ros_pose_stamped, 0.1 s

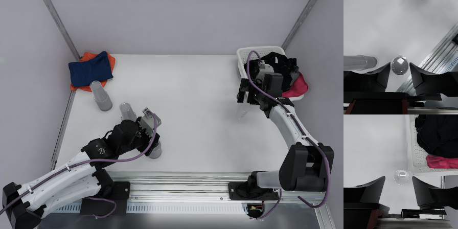R 380 -307 167, 75 5 -66, 0 -100 -7, 88. L 175 117 159, 55 -60 -58, -74 -67 -1, 54. Camera -150 36 951, 48 0 -88, 1 -100 0
right_pose: {position: {x: 0.3801, y: -0.3069, z: 0.1674}, orientation: {x: -0.910, y: 0.013, z: -0.413, w: 0.034}}
right_gripper: {position: 0.0884}
left_pose: {position: {x: 0.1746, y: 0.1170, z: 0.1591}, orientation: {x: 0.810, y: -0.363, z: 0.423, w: 0.182}}
left_gripper: {position: 0.0543}

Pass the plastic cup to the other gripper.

right_pose: {position: {x: 0.3717, y: -0.2679, z: 0.2033}, orientation: {x: -0.898, y: 0.092, z: -0.382, w: 0.196}}
right_gripper: {position: 0.0898}
left_pose: {position: {x: 0.1755, y: 0.1170, z: 0.1502}, orientation: {x: 0.816, y: -0.359, z: 0.415, w: 0.181}}
left_gripper: {position: 0.0487}
